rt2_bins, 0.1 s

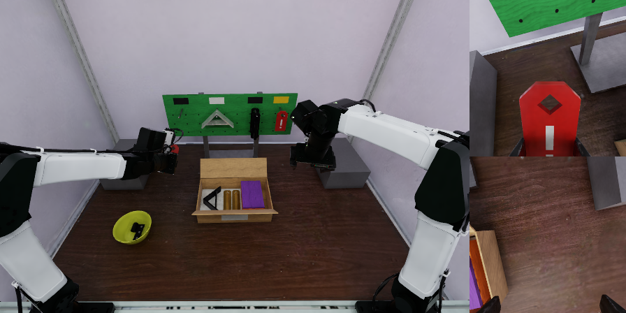R 362 -237 186, 30 -6 -95, -17 -98 1, 84. L 445 232 156, 81 -8 -58, -19 -97 -14, 39. Camera -162 2 664, 77 0 -63, 0 -100 0

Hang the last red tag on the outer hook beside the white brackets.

0 128 128 128 128 128 128 30 131 126 137 123 109 132 255
